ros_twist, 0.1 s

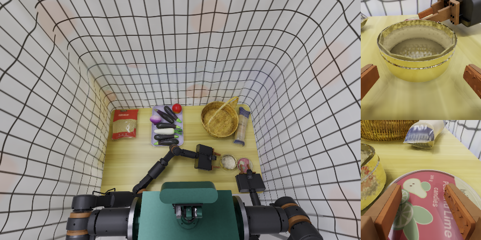R 255 -369 23, 94 3 -33, 3 -100 0, 36. L 290 -209 35, -13 -91 -39, -99 15 0, 71. Camera 68 19 1155, 41 0 -91, -1 -100 -1

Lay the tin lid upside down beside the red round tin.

right_twist: {linear: {x: -0.055, y: 0.021, z: -0.006}, angular: {x: -0.01, y: 0.04, z: 0.07}}
right_gripper: {position: 0.036}
left_twist: {linear: {x: 0.000, y: 0.000, z: 0.000}, angular: {x: 0.00, y: 0.00, z: 0.00}}
left_gripper: {position: 0.072}
